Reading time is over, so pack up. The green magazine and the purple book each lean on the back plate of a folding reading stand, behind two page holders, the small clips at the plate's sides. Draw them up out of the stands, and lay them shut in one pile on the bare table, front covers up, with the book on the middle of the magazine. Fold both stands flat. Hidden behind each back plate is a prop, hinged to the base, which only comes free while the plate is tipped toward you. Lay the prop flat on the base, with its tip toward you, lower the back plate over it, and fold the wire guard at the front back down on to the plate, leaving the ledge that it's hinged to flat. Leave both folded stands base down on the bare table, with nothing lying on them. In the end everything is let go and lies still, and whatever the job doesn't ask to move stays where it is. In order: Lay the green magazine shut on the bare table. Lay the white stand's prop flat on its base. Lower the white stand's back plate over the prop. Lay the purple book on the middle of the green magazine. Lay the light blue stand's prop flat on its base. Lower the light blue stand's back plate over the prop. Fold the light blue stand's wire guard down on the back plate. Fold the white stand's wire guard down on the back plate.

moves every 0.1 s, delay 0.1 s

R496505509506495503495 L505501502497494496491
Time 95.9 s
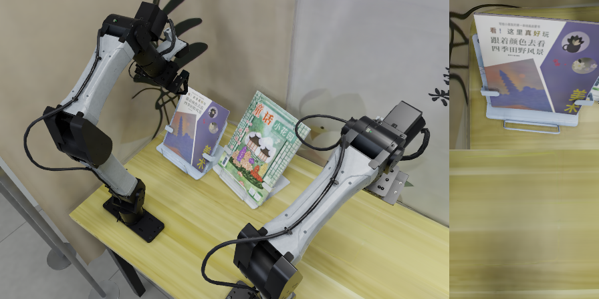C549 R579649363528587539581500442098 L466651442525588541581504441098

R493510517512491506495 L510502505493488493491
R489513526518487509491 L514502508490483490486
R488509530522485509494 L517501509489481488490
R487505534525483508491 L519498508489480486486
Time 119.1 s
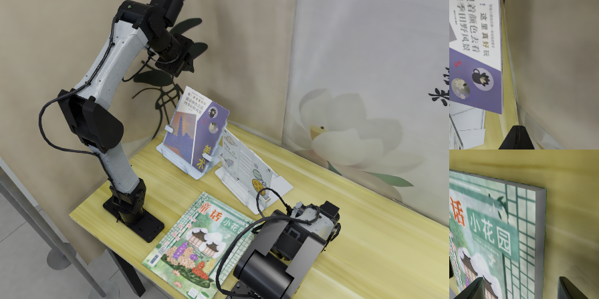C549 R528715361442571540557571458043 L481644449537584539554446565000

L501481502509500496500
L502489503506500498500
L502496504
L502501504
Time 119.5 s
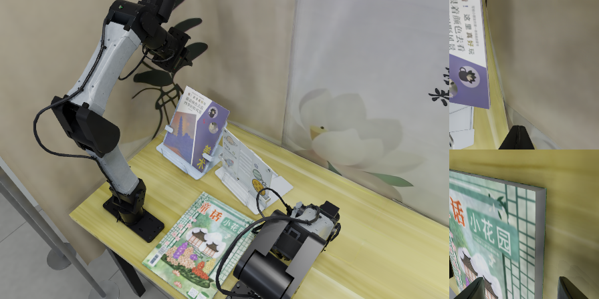C549 R528715361442571540557571458043 L481638449541579545552439560000

L502503503
L501504502
L501504502
L500504501
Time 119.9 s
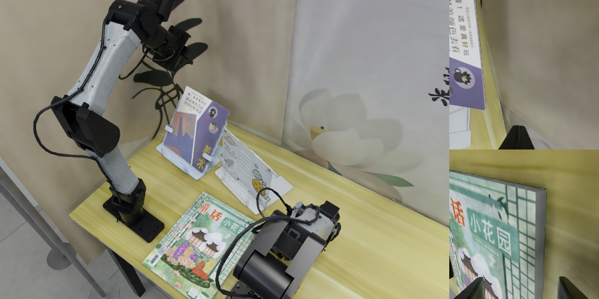C549 R528715362442571541557571458043 L482638450541579546552438559000

L500504501
L499503500
L499502500
hold
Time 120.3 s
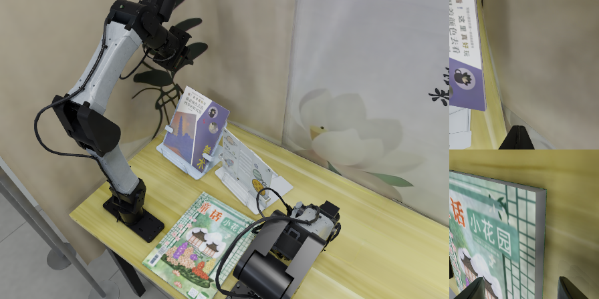C549 R528715362442571541557571458043 L482639450540579546552439560000

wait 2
R506477499502499499500
R512454498503498498500
R512450500509496493500
R505461497512492491500
R496479494512490491500
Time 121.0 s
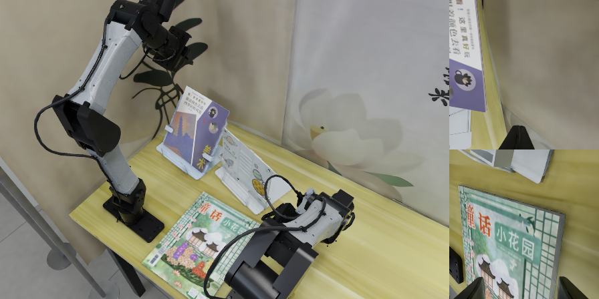C549 R534700365449571549565569468043 L481639450540579546552439560000

R498486497513489491500
R501486503517489488500
R504484507519489487500
R505483509521490486500
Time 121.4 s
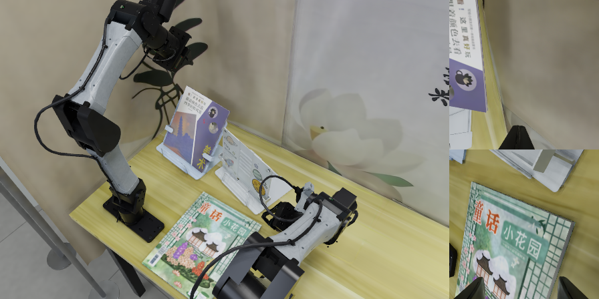C549 R534696365451569553573566481043 L481639450540579546552439560000

R507483510521490485500
R508483511522490484500
R508483512522489484500
R508482512523489484500
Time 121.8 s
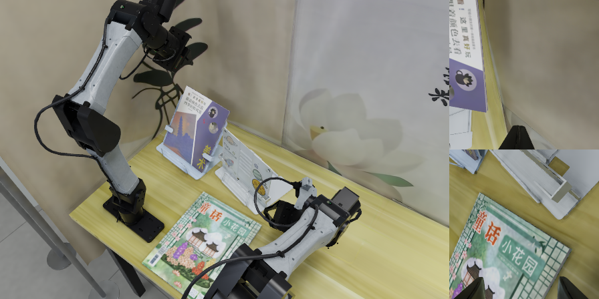C549 R536690367456564563583555502043 L481639450540580546552439560000

R508482512523489483500
R508481512524490483500
R508481513524489483500
R508481513523489483500
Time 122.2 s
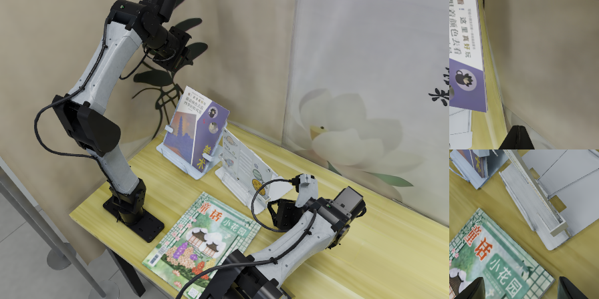C549 R538684370459555573590539520043 L481639450540580546552439560000

R508482512523489483500
R508482512523490483500
R508481512524490483500
R502488515519491486500
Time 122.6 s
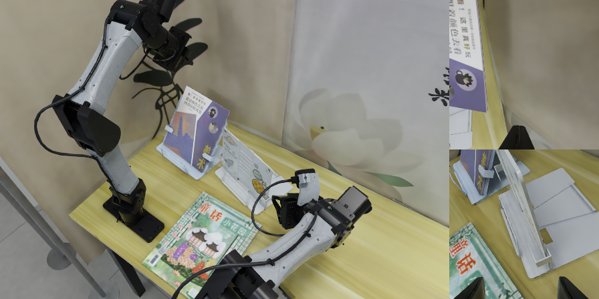C549 R540679373460546580592520534043 L481639450540580546552439560000

R498495516514493490500
R496501516509496494500
R495503515506497497500
R497503514504499498500
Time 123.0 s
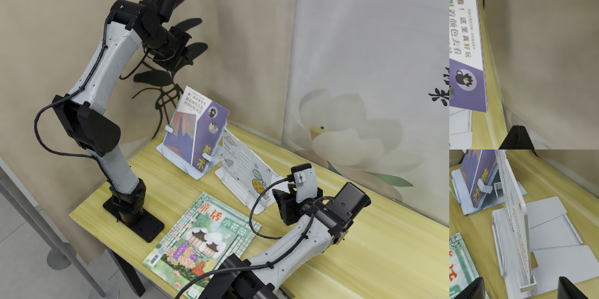C549 R539677376459540582591508541043 L481639450540580546552439560000

R498504512503500498500
R499506511
R500507511502501498500
R501508510
